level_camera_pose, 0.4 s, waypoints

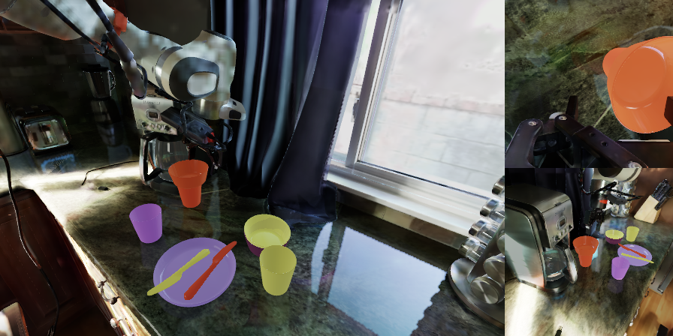R -139 333 633, -20 97 14, -80 -24 54, 85. Camera 493, 1 47 88, 100 -2 0
R465583408480597514420476554085

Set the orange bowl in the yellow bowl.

R465590408480597514420476554025
